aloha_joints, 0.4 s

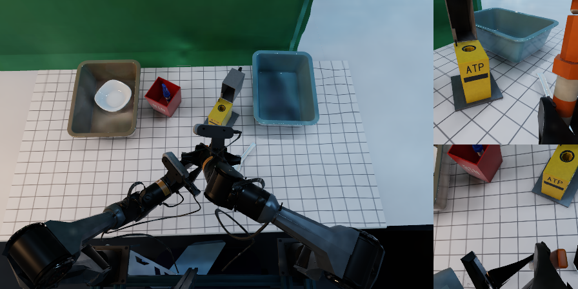R joints 55 89 -79 -30 58 74, 287 -20 231, 60 15 -79, -2 -98 -20, 27. L joints -41 91 -27 13 -47 -5, 274 1 139, 60 -76 -25, -79 -62 0, 16. Camera 73 -32 878, 33 -2 -94, -3 -100 1
[-0.719, 1.595, -0.465, 0.220, -0.822, -0.084, 0.16, 0.960, 1.557, -1.377, -0.523, 1.016, 1.284, 0.27]

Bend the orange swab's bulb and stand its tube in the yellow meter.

[-0.719, 1.595, -0.464, 0.220, -0.821, -0.084, 0.00, 0.962, 1.566, -1.378, -0.528, 1.011, 1.283, 0.28]
